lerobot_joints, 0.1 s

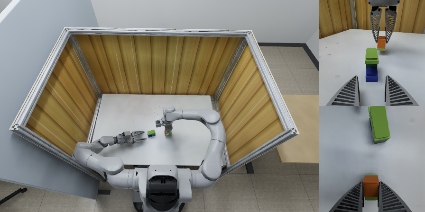R joints 23 -25 -112 -101 40 -59 45, 456 -51 68, -1 0 -100, 99 15 -1, 32. L joints 6 64 133 -76 -65 -51 -30, 429 144 38, 31 -87 -38, -94 -34 0, 56. Camera -135 21 1416, 53 -1 -85, 1 -100 1
{"right_j1.pos": 22.7, "right_j2.pos": -24.6, "right_j3.pos": -112.4, "right_j4.pos": -101.0, "right_j5.pos": 39.8, "right_j6.pos": -59.4, "right_j7.pos": 44.7, "right_grip.pos": 27, "left_j1.pos": 6.0, "left_j2.pos": 64.4, "left_j3.pos": 133.1, "left_j4.pos": -76.4, "left_j5.pos": -64.6, "left_j6.pos": -50.6, "left_j7.pos": -30.4, "left_grip.pos": 47}

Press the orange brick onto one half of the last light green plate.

{"right_j1.pos": 20.1, "right_j2.pos": -23.3, "right_j3.pos": -109.7, "right_j4.pos": -99.5, "right_j5.pos": 42.2, "right_j6.pos": -63.2, "right_j7.pos": 42.1, "right_grip.pos": 0, "left_j1.pos": 6.0, "left_j2.pos": 64.4, "left_j3.pos": 133.1, "left_j4.pos": -76.4, "left_j5.pos": -64.6, "left_j6.pos": -50.6, "left_j7.pos": -30.4, "left_grip.pos": 49}
